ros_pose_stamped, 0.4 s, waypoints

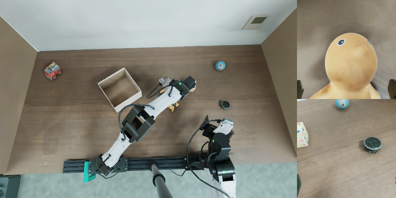R 192 -306 146, 83 -36 -43, -41 -91 -4, 94. L 368 -81 62, 30 17 -94, 45 -89 -1, 88. Camera 60 39 903, 33 -1 -94, -3 -100 0
right_pose: {position: {x: 0.1919, y: -0.3055, z: 0.1460}, orientation: {x: 0.825, y: -0.190, z: 0.523, w: 0.097}}
right_gripper: {position: 0.0936}
left_pose: {position: {x: 0.3677, y: -0.0809, z: 0.0616}, orientation: {x: -0.957, y: -0.229, z: -0.169, w: 0.046}}
left_gripper: {position: 0.0883}

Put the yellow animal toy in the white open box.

right_pose: {position: {x: 0.1919, y: -0.3055, z: 0.1461}, orientation: {x: 0.825, y: -0.190, z: 0.523, w: 0.097}}
left_pose: {position: {x: 0.3789, y: -0.0712, z: 0.0266}, orientation: {x: -0.961, y: -0.214, z: -0.171, w: 0.045}}
left_gripper: {position: 0.0482}
